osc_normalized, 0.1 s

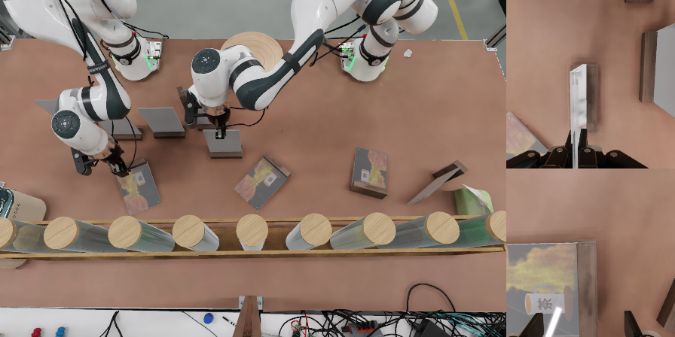R 495 -462 98, -12 -4 -99, -91 -40 13, 76. L 413 -92 180, 0 0 -100, -100 -2 0, 7. Camera 874 19 1046, -35 0 -94, -1 100 0

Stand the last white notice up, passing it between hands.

[-0.010, -0.009, -0.066, 0.002, -0.003, 0.000, -0.71, 0.000, 0.000, 0.000, 0.000, 0.000, 0.000, 0.20]
